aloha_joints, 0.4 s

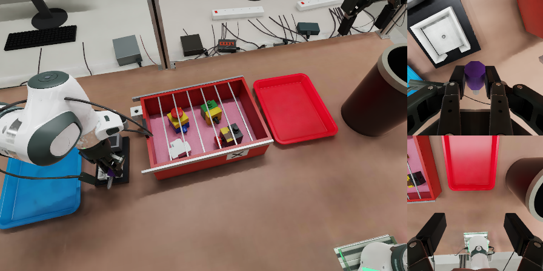R joints 0 1 4 -92 -3 89 6, 544 -498 431, -7 -4 -100, -2 -100 4, 83. L joints -33 15 1 -122 -5 129 -2, 442 227 123, -14 3 -99, -46 -89 4, 27. Camera 143 -7 790, 47 -10 -88, -22 -98 -1
[-0.584, 0.256, 0.026, -2.123, -0.090, 2.243, -0.034, 0.32, 0.008, 0.016, 0.061, -1.607, -0.045, 1.548, 0.104, 1.00]

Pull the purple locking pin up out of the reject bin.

[-0.571, 0.402, 0.055, -2.027, -0.184, 2.024, -0.211, 0.00, 0.008, 0.016, 0.061, -1.607, -0.045, 1.548, 0.104, 1.00]
